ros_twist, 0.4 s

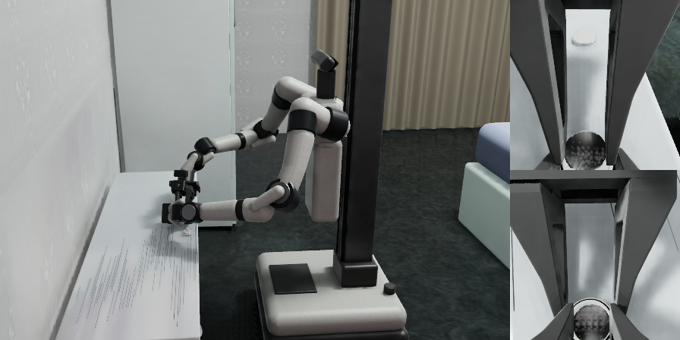R 510 -4 28, 11 74 -67, 99 -15 0, 18. L 511 10 11, -12 -89 -45, -99 14 -1, 28. Base. Camera 415 1811 826, -8 -94 -34, -100 8 0

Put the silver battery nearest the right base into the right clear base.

right_twist: {linear: {x: 0.000, y: 0.002, z: 0.003}, angular: {x: 0.01, y: -0.01, z: 0.02}}
right_gripper: {position: 0.015}
left_twist: {linear: {x: 0.000, y: 0.000, z: 0.000}, angular: {x: 0.00, y: 0.00, z: 0.00}}
left_gripper: {position: 0.024}
cmd_vel: {linear: {x: 0.000, y: 0.000}, angular: {z: 0.000}}
